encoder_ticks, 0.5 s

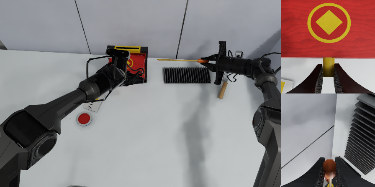R joints -12 141 -113 66 54 22, 594 -266 95, 54 65 -54, -70 0 -71, 14. L joints -35 125 -99 25 41 -42, 485 51 115, 55 -5 -83, -10 -100 0, 14. Camera 11 -37 827, 50 2 -87, 5 -100 0
1909,3652,767,2797,2664,2304,14,1653,3466,921,2336,2515,1571,14

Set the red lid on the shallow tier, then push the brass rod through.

1909,3652,767,2797,2664,2304,0,1635,3510,840,2354,2580,1505,0
